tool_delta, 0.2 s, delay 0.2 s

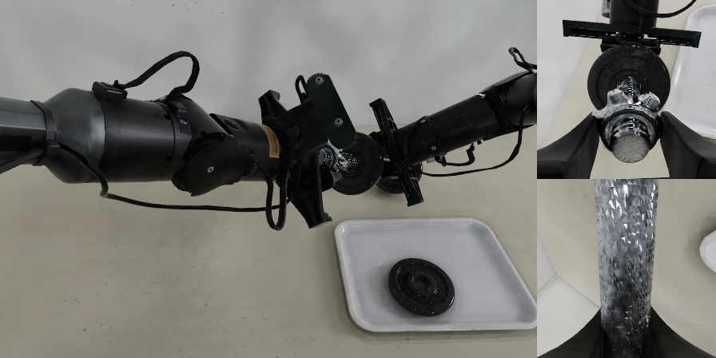R 129 372 443, -78 61 16, 26 55 -79, 22. L 65 293 367, 59 56 59, 33 50 -80, 46. Camera 487, -1 66 75, 100 2 0

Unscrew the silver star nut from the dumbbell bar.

R500500500500500500478 L502502495494501238495
